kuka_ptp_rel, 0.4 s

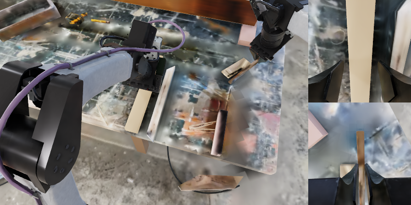R joints 19 148 138 -66 25 64, 525 -179 39, 34 -33 -88, -74 -67 -4, 11. L joints -16 111 72 -23 -2 -3, 408 191 33, 46 -11 -88, -22 -97 0, 61. Camera 45 115 624, 46 7 -89, 6 -100 -4

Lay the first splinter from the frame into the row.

R: PTP_REL {A1 -0.03, A2 0.09, A3 1.06, A4 -0.71, A5 -0.16, A6 0.02}
R: GRIP(0.0)
L: PTP_REL {A1 1.91, A2 -5.07, A3 1.88, A4 -0.96, A5 1.62, A6 2.38}
L: GRIP(60.7)
